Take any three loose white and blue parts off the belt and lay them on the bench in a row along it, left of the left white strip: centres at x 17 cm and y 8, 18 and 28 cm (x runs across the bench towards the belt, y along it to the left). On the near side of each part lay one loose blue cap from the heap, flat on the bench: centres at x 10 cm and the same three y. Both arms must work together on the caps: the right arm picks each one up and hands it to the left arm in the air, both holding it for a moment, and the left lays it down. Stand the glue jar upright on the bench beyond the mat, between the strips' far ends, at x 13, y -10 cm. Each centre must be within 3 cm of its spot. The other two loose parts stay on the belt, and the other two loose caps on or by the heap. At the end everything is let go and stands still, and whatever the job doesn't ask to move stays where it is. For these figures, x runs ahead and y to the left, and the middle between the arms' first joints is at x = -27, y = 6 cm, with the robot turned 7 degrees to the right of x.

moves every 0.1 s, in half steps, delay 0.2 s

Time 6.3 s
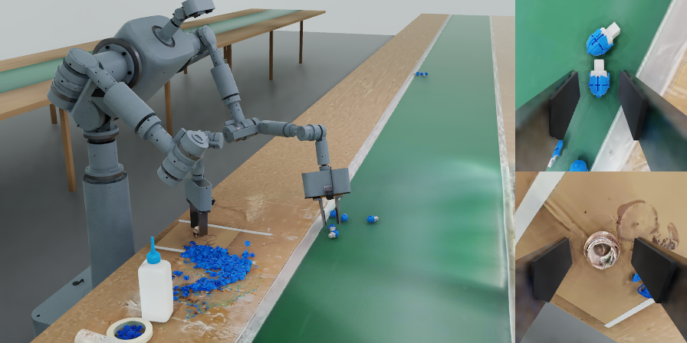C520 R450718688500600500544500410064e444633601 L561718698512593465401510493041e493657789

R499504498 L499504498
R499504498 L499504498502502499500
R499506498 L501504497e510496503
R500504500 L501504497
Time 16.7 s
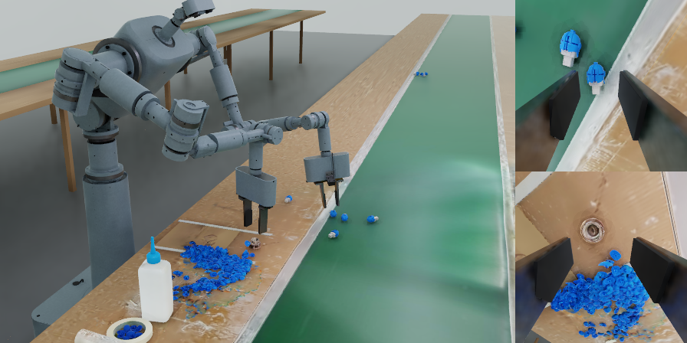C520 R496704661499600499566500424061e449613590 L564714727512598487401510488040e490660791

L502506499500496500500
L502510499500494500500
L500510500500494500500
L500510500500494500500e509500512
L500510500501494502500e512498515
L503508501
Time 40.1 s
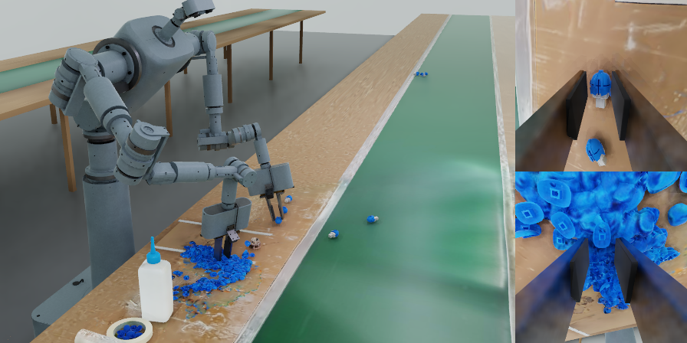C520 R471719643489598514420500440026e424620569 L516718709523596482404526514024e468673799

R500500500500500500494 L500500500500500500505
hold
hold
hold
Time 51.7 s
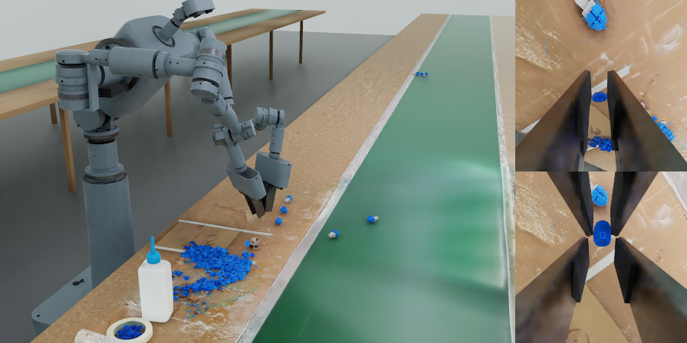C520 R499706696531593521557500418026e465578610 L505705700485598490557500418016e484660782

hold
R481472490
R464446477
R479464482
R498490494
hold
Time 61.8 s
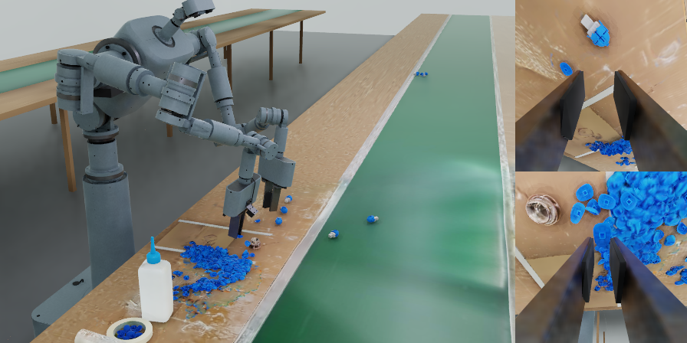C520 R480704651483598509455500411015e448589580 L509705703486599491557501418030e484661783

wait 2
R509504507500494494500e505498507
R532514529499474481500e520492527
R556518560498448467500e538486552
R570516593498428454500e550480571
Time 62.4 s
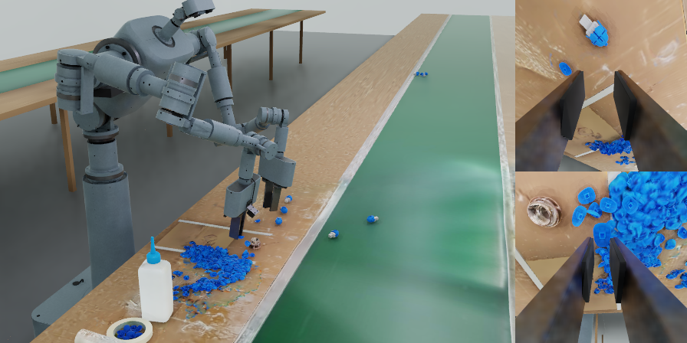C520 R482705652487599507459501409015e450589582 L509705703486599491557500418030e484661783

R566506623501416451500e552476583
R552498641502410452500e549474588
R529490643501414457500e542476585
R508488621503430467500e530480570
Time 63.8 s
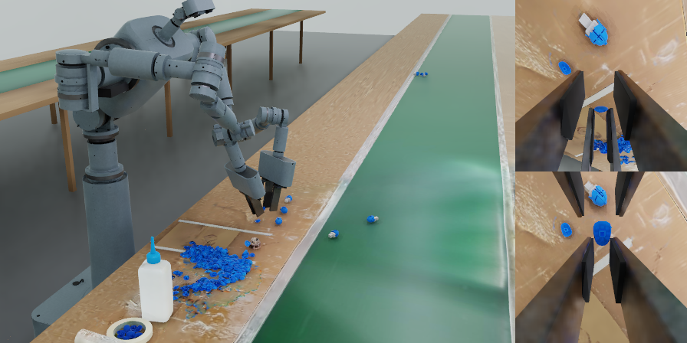C520 R499706696531593521556500417015e465581609 L508705702486598490557500418030e484660782

L495500498
L497500497e510496503
L497500497e512494504
L497500497
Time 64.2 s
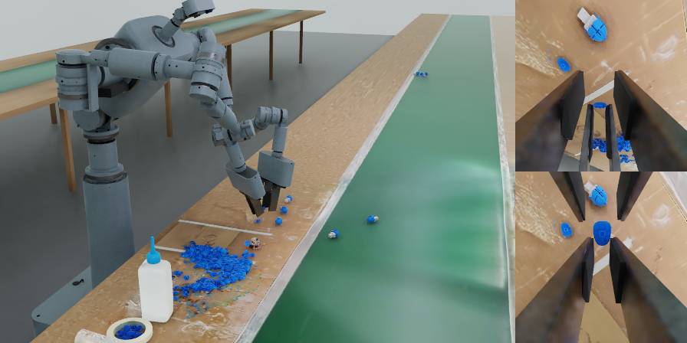C520 R499706696531593521556500417015e465581609 L507705701485598490557500418030e484660782

L497502497
L497500497
L497500497
L497500497
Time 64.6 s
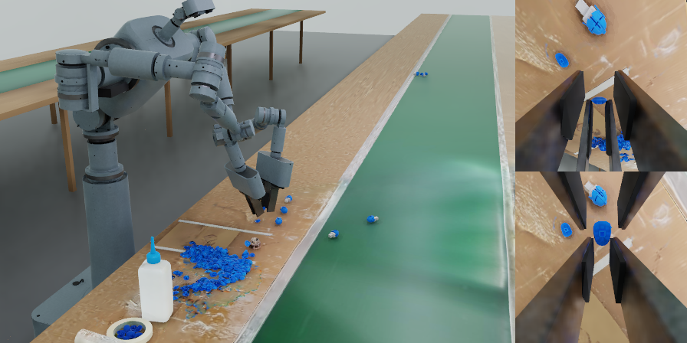C520 R499706696531593521556500417015e465581609 L506705700486598490557500418030e485660782

L497500497
L497500497
L495500498
hold
Le510496503
Le510496503
hold
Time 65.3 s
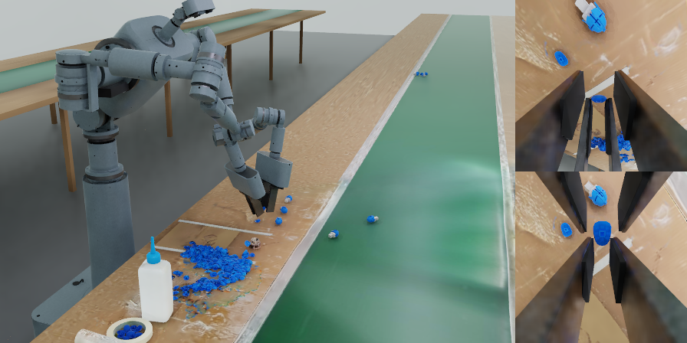C520 R499706696531593521556500417015e465581609 L505705699485598490557500418030e485660782

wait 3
L502500499
L503502501
L503500503
L503500503
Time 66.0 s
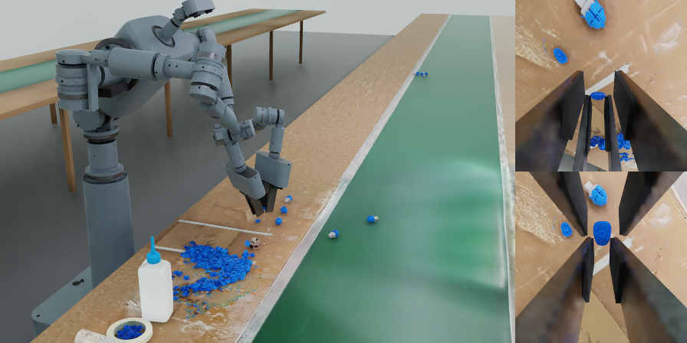C520 R499706696531593521556500417015e465581609 L505705699486598490557500418030e485660782

L505502502
L505502502
L503500503
hold
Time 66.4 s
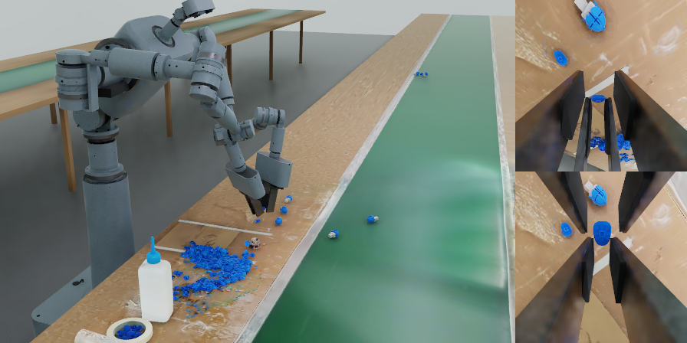C520 R499706696531593521556500417015e465581609 L506705700486598490558500418030e486660782

hold
hold
hold
L500500500500500500482
L500500500500500500482
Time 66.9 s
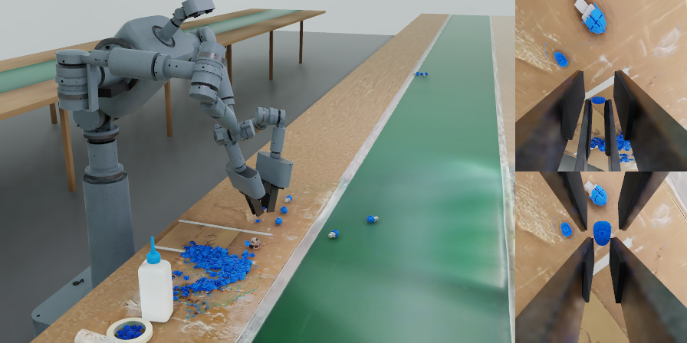C520 R499706696531593521556500417015e465581609 L506705700486598490558500418030e486660783

L500500500500500500494
hold
hold
hold
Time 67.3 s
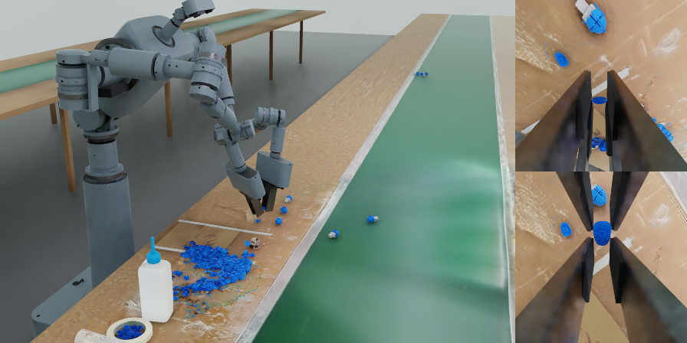C520 R499706695531593521556500417015e465581609 L506705700486598490557500418016e486660783

L500500500500500500507
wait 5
R500500500500500500514
R500500500500498500509
hold
hold
hold
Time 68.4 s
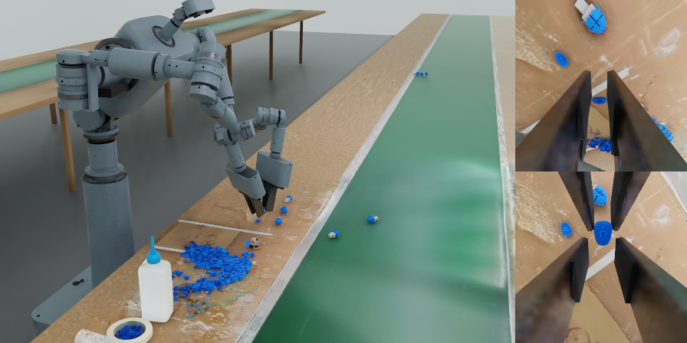C520 R499706696531593521557500418026e464581609 L506705700486598490557500418016e486660783

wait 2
R483472489
R464444477
R477464483
R496490495
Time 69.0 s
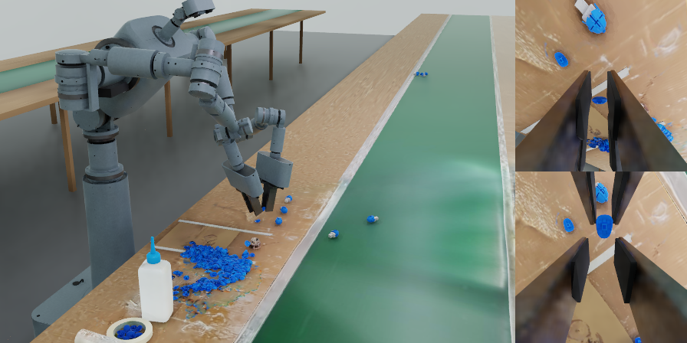C520 R495700693531593521557500418026e464578607 L506705700486598490557500418016e486660783

hold
hold
R503506486496502501500e498502494
R507516444489508506500e493506481
R506526395480514516500e485508465
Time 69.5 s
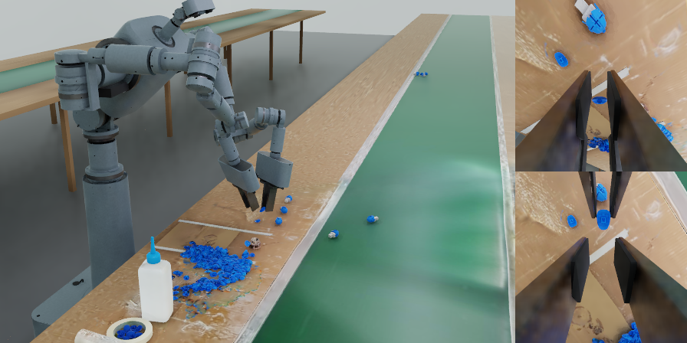C520 R495699691531593520557499418026e462575604 L506705700486598490557500418015e486660783

R495532359475516524500e479510454
R479532344474516533500e474512448
R458526345478516538500e472514446
R446516364485516540500e470512447
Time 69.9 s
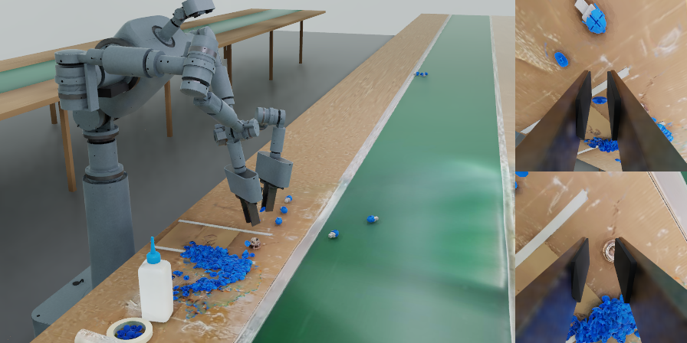C520 R493705663514599500548493413026e459577596 L506705700486598490557500418015e486660783

R439508392491514539500e473512455
R450502422496510531500e476510464
R469500456500504517500e485504478
R490500484e495500491
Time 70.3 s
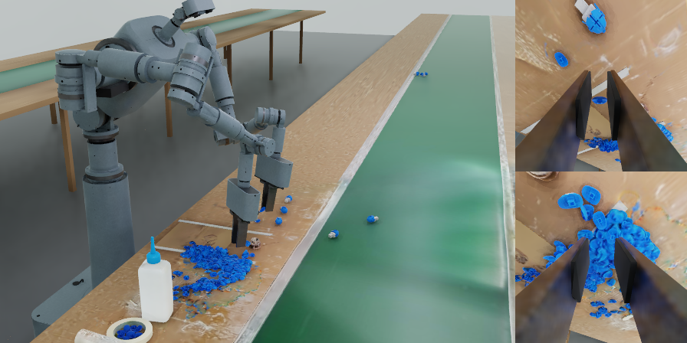C520 R481708639486599492542498409026e454579587 L506705700486598490557500418015e486660783

hold
hold
hold
hold
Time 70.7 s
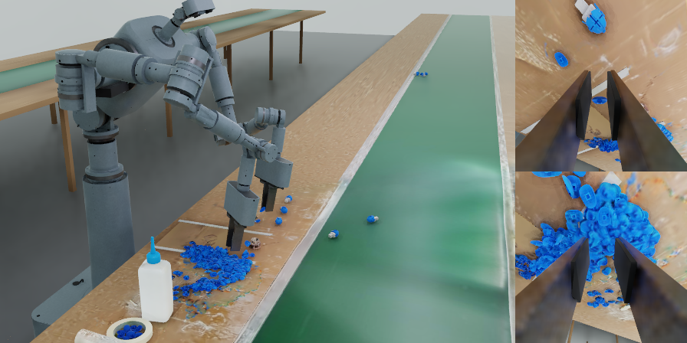C520 R480708637483598492541499409026e452579585 L506705700486598490557500418015e485660784

L502510516500496500500e497508514
L505530560501482502500e485532557
L505548611499468503500e468554605
L499556649501460502500e452562643
L490548659503460501500e446550650
L486532642502466499500e450534631
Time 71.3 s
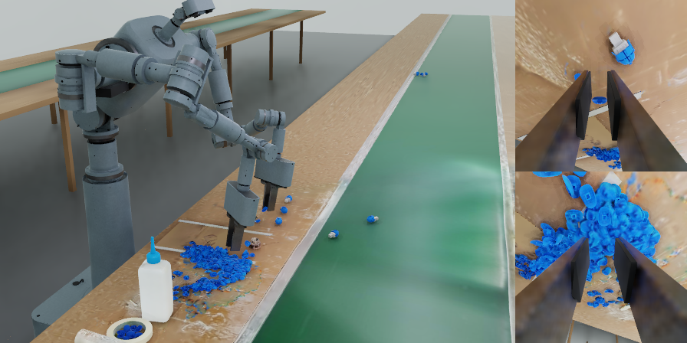C520 R480708637483598492541499409026e452579585 L508713720487598486573500432015e480668801

L489516591502480499500e465516585
L495506538502494499500e486506533
L498502507
hold
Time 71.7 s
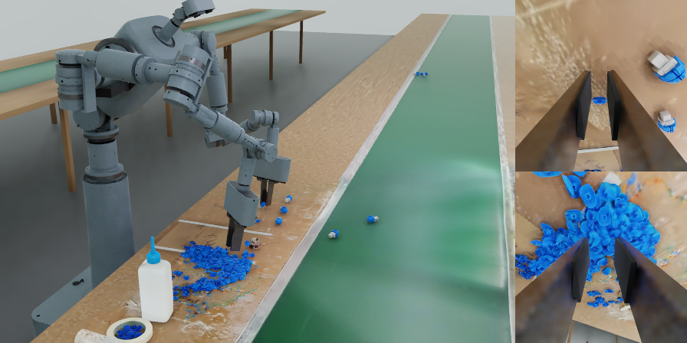C520 R480708637483598492541499409026e452579585 L506717741490599486584501445016e473674821

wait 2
R502506499 L500502500
R502512499 L500504500
R503514501 L500506500
R502514499 L500506500
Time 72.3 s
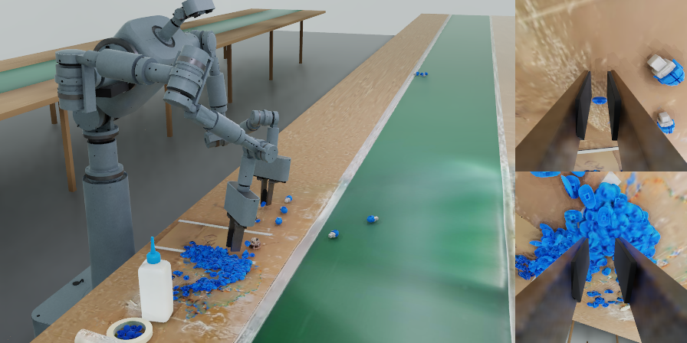C520 R480709637483598492541500409026e452580585 L506717741491599486584500445016e473674821

R500514500 L500506500
R500512500 L500504500
R503510501 L500504500
R503508501 L501504502
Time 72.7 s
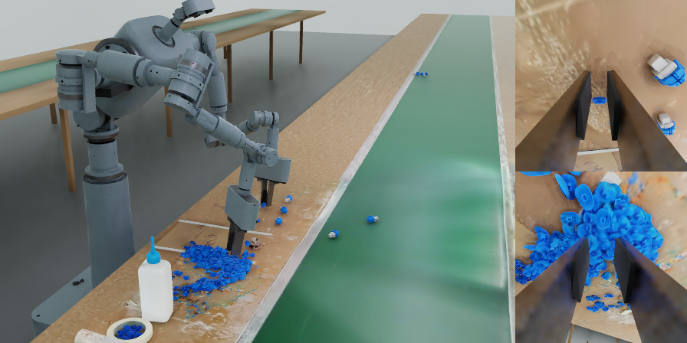C520 R480711637483598492541500409026e453582586 L506718741490599486584500446016e473674822

R500508500 L499504503
R500508500
R500506500 L500502500
R500506500
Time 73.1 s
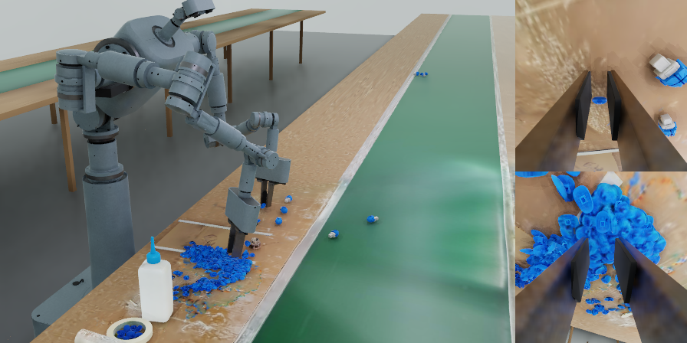C520 R480713637483598492541500409026e453583586 L506719741490599486584500446016e472674822

R502506499 L500502500
R502504499 L500504500
R500504500
R500506500
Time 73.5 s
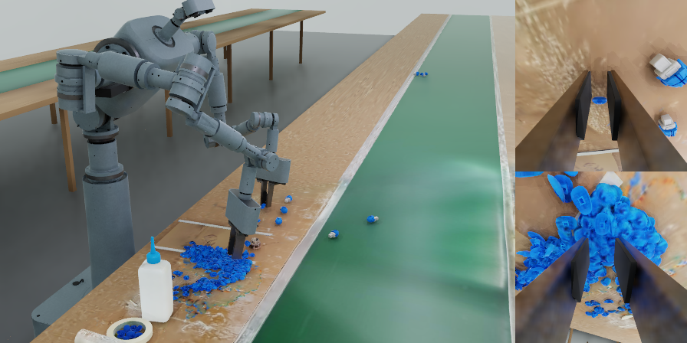C520 R481714637483598492541500409026e453584587 L506719741490598486584500446016e472674822

R500506500
R501504502 L500502500
R501504502 L500504500
R502504499
